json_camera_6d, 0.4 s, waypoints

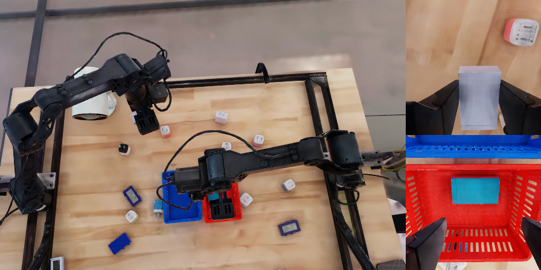R 46 152 861, 2 33 94, -10 -94 33, 67. L -184 -64 930, -1 36 93, 39 86 -32, 33. Camera 942, 0 -33 -94
{"right": {"position": [0.046, 0.152, 0.861], "rotation": [-0.994, 0.105, -0.012, -0.103, -0.939, 0.329], "gripper": 0.067}, "left": {"position": [-0.184, -0.064, 0.930], "rotation": [0.920, -0.363, 0.147, 0.392, 0.861, -0.324], "gripper": 0.033}}

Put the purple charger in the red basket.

{"right": {"position": [0.165, 0.084, 0.871], "rotation": [-0.987, 0.158, -0.032, -0.159, -0.930, 0.331], "gripper": 0.054}, "left": {"position": [-0.104, 0.064, 0.871], "rotation": [0.978, -0.188, 0.087, 0.207, 0.918, -0.339], "gripper": 0.000}}
